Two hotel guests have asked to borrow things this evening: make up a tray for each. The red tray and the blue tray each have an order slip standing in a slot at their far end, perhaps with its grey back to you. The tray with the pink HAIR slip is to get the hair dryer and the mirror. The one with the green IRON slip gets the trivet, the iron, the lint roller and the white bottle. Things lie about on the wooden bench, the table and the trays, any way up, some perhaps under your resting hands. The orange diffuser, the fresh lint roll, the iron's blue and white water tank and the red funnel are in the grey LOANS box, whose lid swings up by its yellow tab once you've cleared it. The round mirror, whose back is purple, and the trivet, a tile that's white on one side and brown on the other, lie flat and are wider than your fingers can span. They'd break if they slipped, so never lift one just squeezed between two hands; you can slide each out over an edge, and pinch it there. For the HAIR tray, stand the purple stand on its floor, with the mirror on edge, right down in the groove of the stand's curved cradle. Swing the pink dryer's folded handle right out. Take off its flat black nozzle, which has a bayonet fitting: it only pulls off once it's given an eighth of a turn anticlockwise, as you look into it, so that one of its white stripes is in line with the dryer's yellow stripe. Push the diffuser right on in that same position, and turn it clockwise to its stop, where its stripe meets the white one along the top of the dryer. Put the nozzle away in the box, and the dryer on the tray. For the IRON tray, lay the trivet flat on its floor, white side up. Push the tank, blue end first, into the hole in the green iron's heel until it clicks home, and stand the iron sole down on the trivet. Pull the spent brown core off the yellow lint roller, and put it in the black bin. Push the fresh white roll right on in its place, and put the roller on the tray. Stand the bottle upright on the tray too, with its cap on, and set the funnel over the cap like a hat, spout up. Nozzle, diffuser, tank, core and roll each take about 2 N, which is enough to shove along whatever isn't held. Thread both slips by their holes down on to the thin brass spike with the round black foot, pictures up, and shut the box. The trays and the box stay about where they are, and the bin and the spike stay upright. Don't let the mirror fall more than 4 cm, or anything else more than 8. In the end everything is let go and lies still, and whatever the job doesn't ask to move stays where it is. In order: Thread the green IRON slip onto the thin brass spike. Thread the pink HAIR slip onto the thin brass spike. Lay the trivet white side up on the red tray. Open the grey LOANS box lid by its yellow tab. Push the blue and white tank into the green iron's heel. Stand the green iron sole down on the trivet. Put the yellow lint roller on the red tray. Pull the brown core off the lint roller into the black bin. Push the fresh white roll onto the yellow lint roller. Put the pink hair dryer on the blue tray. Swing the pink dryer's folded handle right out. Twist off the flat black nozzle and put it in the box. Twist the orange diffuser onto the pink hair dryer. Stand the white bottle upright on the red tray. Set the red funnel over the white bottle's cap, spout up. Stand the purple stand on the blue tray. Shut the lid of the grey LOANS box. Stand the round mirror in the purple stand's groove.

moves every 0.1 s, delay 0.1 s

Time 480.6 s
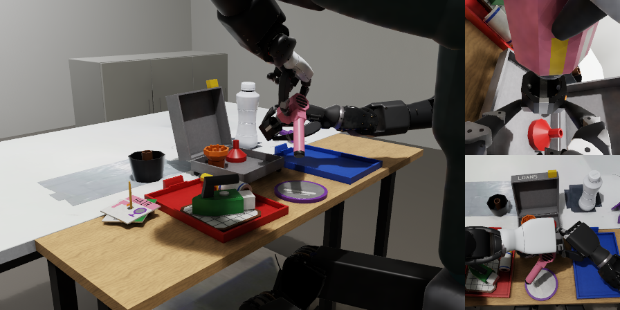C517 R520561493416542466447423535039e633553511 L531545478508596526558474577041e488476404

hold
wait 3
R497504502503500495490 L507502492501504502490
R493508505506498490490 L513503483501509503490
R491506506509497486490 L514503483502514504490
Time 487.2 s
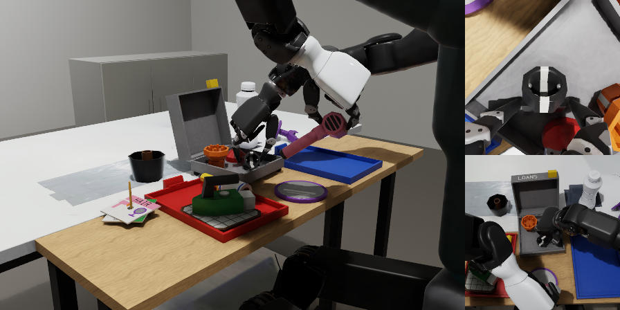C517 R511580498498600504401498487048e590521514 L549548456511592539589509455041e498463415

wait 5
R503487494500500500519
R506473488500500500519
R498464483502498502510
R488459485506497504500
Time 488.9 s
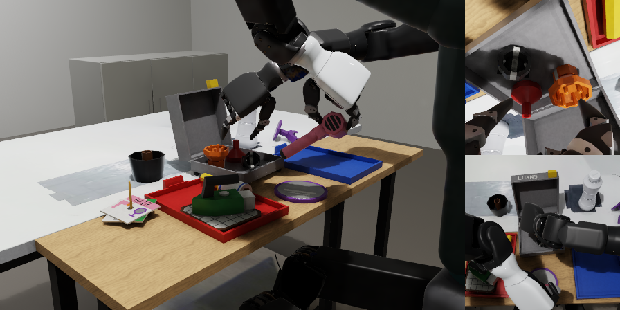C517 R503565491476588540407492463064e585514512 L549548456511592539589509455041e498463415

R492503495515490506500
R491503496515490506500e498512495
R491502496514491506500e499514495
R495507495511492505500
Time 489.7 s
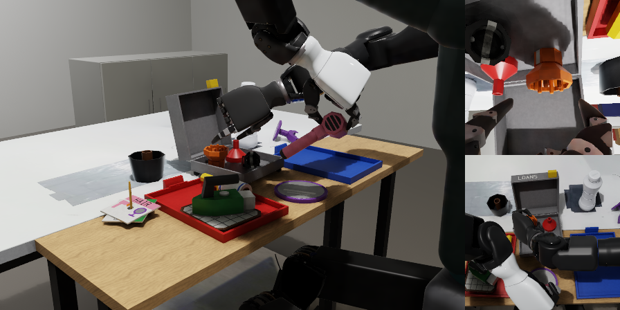C517 R497566491452563561420497440064e583518510 L549548456511592539589509455041e498463415

R498506499505496502500e503511498
R502508498
R501503499
hold
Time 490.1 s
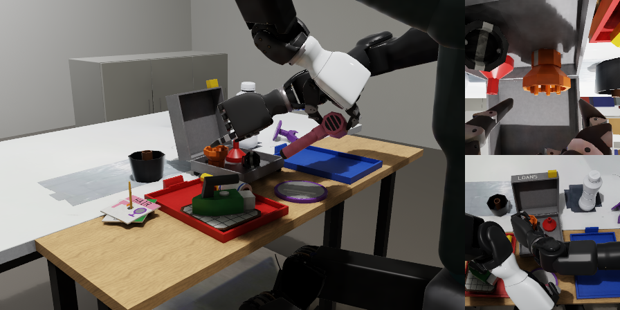C517 R496568491447557563423499436064e584520509 L549548456511592539589509455041e498463415

hold
R495506504500500500509
R492510508500500500509
R493510508500501500506
R495508507
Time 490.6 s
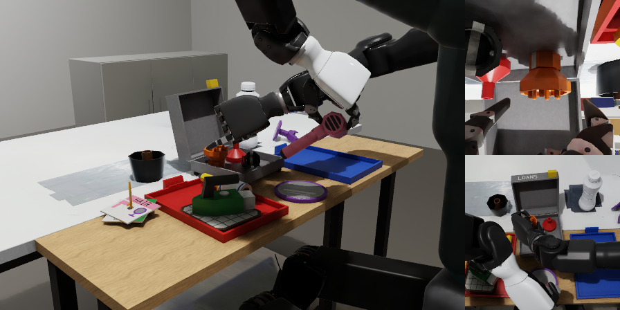C517 R494570493447557563423498437070e584521509 L549548456511592539589509455041e498463415

R495507505
R496506505
R497505504
R497505503
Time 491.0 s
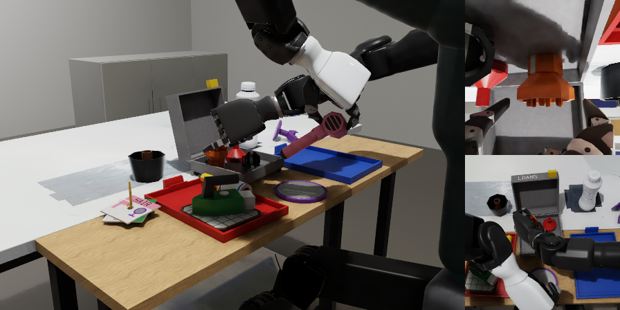C517 R492572496447557563422498437071e583523508 L549548456511592539589509455041e498463415

R496505504
R496505504
R498503502
hold
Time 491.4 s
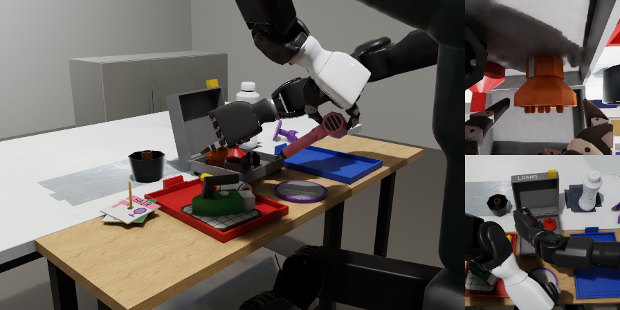C517 R491574497448557563422498437071e583523507 L549548456511592539589509455041e498463415

hold
hold
R500500500501499500460
R500500500500500500460
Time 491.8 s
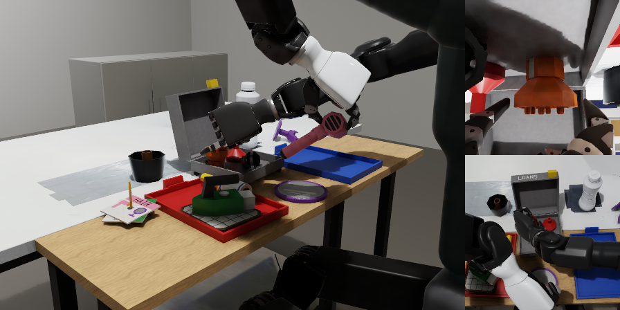C517 R490574497447557563422498437063e583523507 L549548456511592539589509455041e498463415

R500500500500500500460
R500500500500500500460
R500500500500500500460
hold
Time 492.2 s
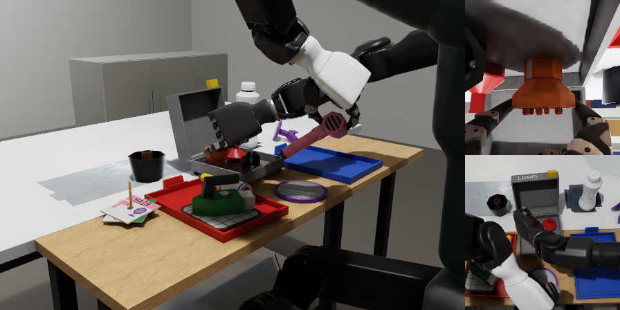C517 R490574497447557563423498437054e583523507 L549548456511592539589509455041e498463415

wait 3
R502488501
R503476501
R512469503495501501490
R518464508491503504490
R520470512492504504490
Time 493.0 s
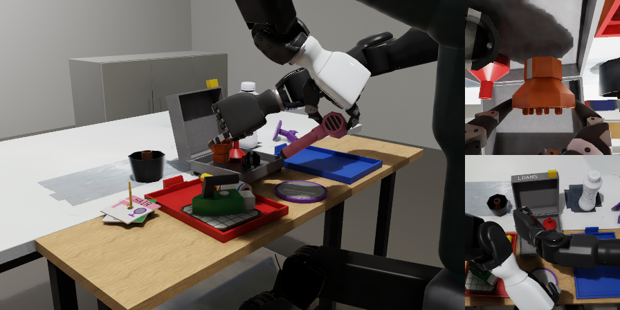C517 R494568495448561560423495437054e585520510 L549548456511592539589509455041e498463415

R525477514492504505490
R532482511489504506490
R534486512489505505490e539513520
R538494513488505505490e545522517
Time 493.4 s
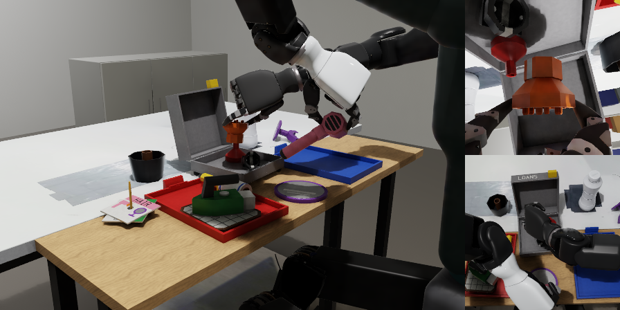C517 R503558497445564553421481441054e596519518 L549548456511592539589509455041e498463415

R540499510486505507490
R534504509489504505490
R534504509488504506490
R537501508485504509490e554534501
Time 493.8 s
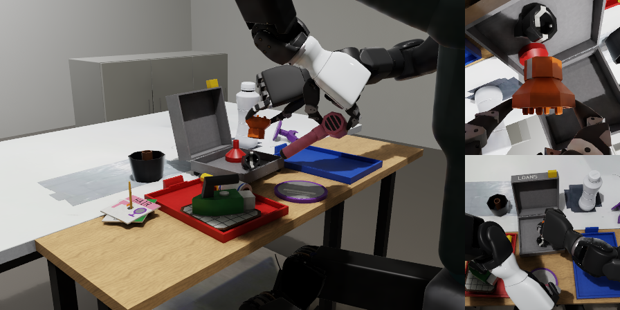C517 R515556499442568545421466449054e611526523 L549548456511592539589509455041e498463415

R528504508490503506490e542532496
R531513507489503504490 Le503497503
R534511503485503507490 Le503497503
R538509506483504510490e558533485
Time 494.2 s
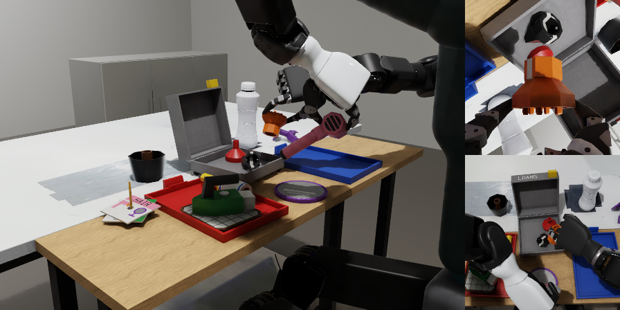C517 R525555500434567535425449458054e627536522 L548549456510592539589509455041e499463415

R539513507483504509490e560535478
R539519504482503508490 L501502508500502500490
R538520502482502508490 L502505517501504502490
R537518504483503508490e550523471 L502506519503505503490
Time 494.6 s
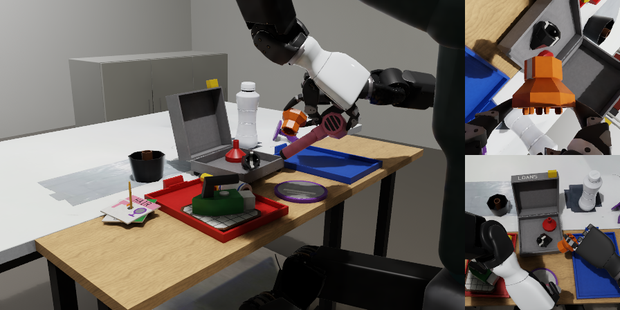C517 R537556500424561521435429473054e646547516 L548549458511592538588509453041e500463417

R535516506484504508490e547522467 L503506515503506503490
R533520502482503508490 L502505514503506502490
R532521500482502508490 L502505515503506502490
R530519501483502508490 L502506515503506503490
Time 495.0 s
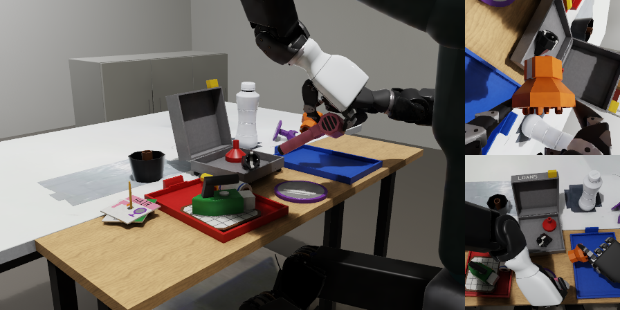C517 R548558501415552509448415493054e662553506 L549550464510591541584515447041e503464422

R529518502483502508490 L502506514503506503490
R527516501483502509490e524510472 L503505514503507503490
R526516501484502509490e520510473 L502505514503507503490
R524515499483502509490 L503505515503506503490
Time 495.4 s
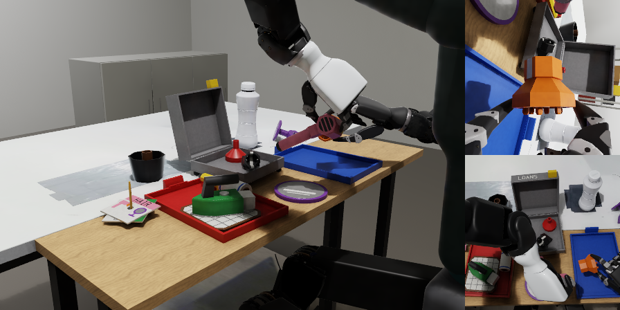C517 R558562501408539499461409513054e672556497 L549552470509589544578521441041e506466427

R520514498483501509490 L503505514503505502490
R513510499489501505490 L502504509502504501490
R508508500492501504490 L501504508501503501490
R507503499492501506490 L501505509
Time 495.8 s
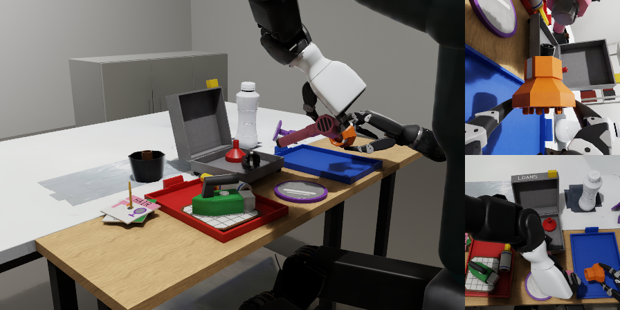C517 R565566500405529493470409530054e676559490 L550553474509588546574525437041e509467430

R506503500492501505490 L502505510501502501490
R506503499493501504490e501498501 L502504509502503501490
R504502500495501503490e501496505 L502503507
R501499498495500503490 L501502503
